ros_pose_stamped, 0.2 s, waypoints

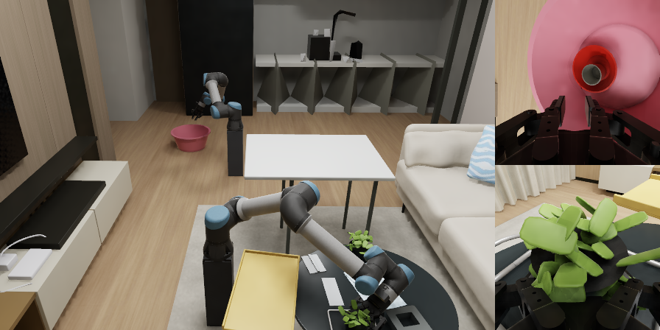R 567 -1304 -574, -73 -47 -50, -54 84 0, 78. L -468 1482 -734, -49 -17 -86, 82 25 -52, 26. Camera 172 -2320 619, -2 89 -45, 100 2 0
right_pose: {position: {x: 0.5669, y: -1.3041, z: -0.5735}, orientation: {x: 0.244, y: -0.830, z: 0.143, w: 0.480}}
right_gripper: {position: 0.0777}
left_pose: {position: {x: -0.4676, y: 1.4816, z: -0.7340}, orientation: {x: -0.570, y: -0.776, z: 0.223, w: 0.150}}
left_gripper: {position: 0.0258}

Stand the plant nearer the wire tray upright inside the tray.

right_pose: {position: {x: 0.5668, y: -1.3040, z: -0.5758}, orientation: {x: 0.246, y: -0.829, z: 0.144, w: 0.481}}
right_gripper: {position: 0.0850}
left_pose: {position: {x: -0.4678, y: 1.4816, z: -0.7338}, orientation: {x: -0.569, y: -0.778, z: 0.222, w: 0.149}}
left_gripper: {position: 0.0259}
